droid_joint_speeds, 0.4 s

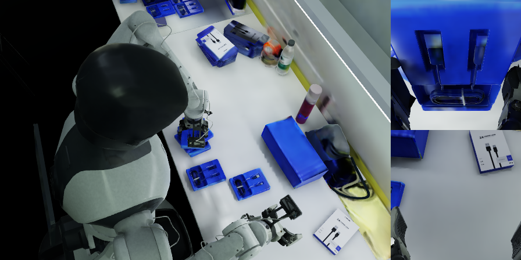R joints -89 -74 91 -127 -75 1 64, 458 -250 219, 82 10 -57, 14 -99 2, 120. L joints -8 -38 39 -108 53 -38 -38, 315 261 68, -1 0 -100, -93 37 1, 103. Camera 56 -435 1348, 18 47 -86, 94 -35 0

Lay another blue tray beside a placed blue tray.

[0.00, 0.00, 0.00, 0.00, 0.00, 0.00, 0.00, 0.00, 0.09, -0.36, -0.23, 0.33, -1.20, 0.76, -0.58, 0.23]
